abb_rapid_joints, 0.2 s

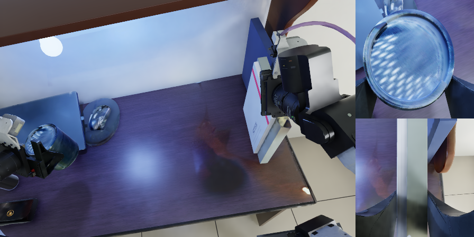R joints 14 64 69 -42 15 10, 312 -211 276, 81 -7 -58, -8 -100 1, 36. L joints 46 85 76 -55 53 57, 305 397 228, 76 -36 -54, -42 -91 1, 84. Camera 2 -3 738, 55 5 -84, -13 -98 -14
T_ROB_R: MoveAbsJ [13.6,63.5,68.6,-41.9,14.8,10.3], vmax, fine, tool0;
T_ROB_R: g_MoveTo 36.0;
T_ROB_L: MoveAbsJ [46.5,84.5,75.9,-55.0,52.9,57.2], vmax, fine, tool0;
T_ROB_L: g_MoveTo 84.3;

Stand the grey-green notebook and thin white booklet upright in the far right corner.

T_ROB_R: MoveAbsJ [9.1,75.3,76.1,-36.5,7.4,5.3], vmax, fine, tool0;
T_ROB_R: g_MoveTo 20.3;
T_ROB_L: g_MoveTo 67.6;
